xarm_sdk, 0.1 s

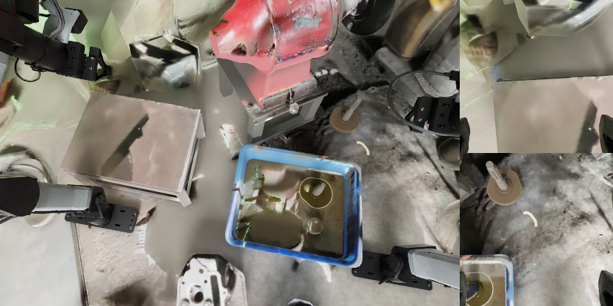R 274 -352 303, 45 0 -89, -2 -100 -1, 95. L 276 416 314, 47 -4 -88, -5 -100 3, 95. Camera -88 15 806, 40 7 -91, 18 -98 0
right.set_servo_cartesian([274.1, -351.6, 303.3, -179.6, -26.7, -1.1])
right.set_gripper_position(822)
left.set_servo_cartesian([276.2, 416.0, 314.1, 178.3, -27.9, -1.9])
left.set_gripper_position(824)

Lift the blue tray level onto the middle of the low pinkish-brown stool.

right.set_servo_cartesian([262.3, -364.3, 280.7, -178.7, -21.6, 0.5])
right.set_gripper_position(789)
left.set_servo_cartesian([284.3, 378.7, 302.8, 175.3, -25.2, 1.3])
left.set_gripper_position(789)
